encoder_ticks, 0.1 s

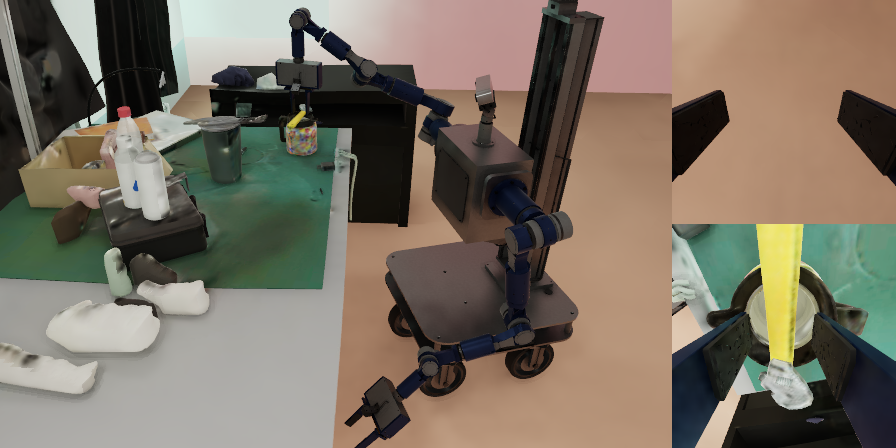R joints 23 78 123 -15 -44 124 -85, 535 -460 158, 0 0 -100, 87 -50 0, 45. L joints -79 -92 99 -82 25 27 -25, 563 408 -516, 73 5 -68, 3 -100 -5, 86. Torso joints 132. Base. Head -26 20. Camera 878 1440 911, -20 -82 -54, -97 24 0
2313,2930,3451,1875,1547,3461,1084,45,1150,1001,3169,1114,2338,2354,1764,86,132,0,0,2048,1753,2274

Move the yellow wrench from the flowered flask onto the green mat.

2311,2930,3451,1875,1548,3461,1084,44,1155,1006,3175,1094,2331,2371,1767,86,123,0,0,2048,1753,2274
